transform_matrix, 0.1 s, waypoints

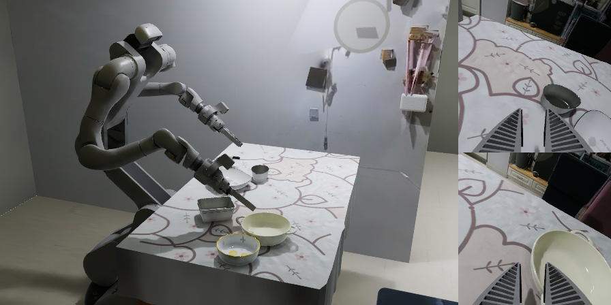R 533 -210 77, 77 15 -62, 41 -85 32, 33. L 308 311 126, 80 -8 -59, 13 -94 31, 32. Camera 979 -1667 842, -32 88 -34, 94 34 0
right matrix: 0.479 0.414 0.774 0.533 0.501 -0.853 0.147 -0.210 0.721 0.317 -0.616 0.077; gripper: 0.033
left matrix: 0.583 0.133 0.802 0.308 0.330 -0.940 -0.084 0.311 0.743 0.314 -0.592 0.126; gripper: 0.032

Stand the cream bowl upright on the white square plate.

right matrix: 0.472 0.412 0.779 0.536 0.502 -0.852 0.146 -0.210 0.724 0.322 -0.609 0.080; gripper: 0.034
left matrix: 0.580 0.135 0.804 0.308 0.334 -0.939 -0.083 0.311 0.743 0.316 -0.589 0.127; gripper: 0.034
